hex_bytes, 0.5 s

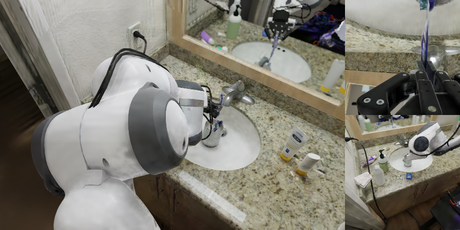R 170 710 639, 72 56 41, -54 9 84, 10. Camera 813, 0 76 65, 100 1 0

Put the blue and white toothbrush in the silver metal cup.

A0082496B8138587CDFFF
